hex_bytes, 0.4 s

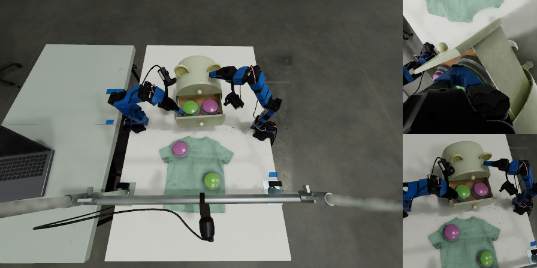R 59 413 391, -79 46 40, -59 -76 -28, 6. L -89 494 275, 65 76 -7, -65 60 48, 0. Camera 671, 1 94 33, 100 -1 0

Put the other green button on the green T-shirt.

8D17A566985A8BB6F1AD777A71477D8267B693DCF5
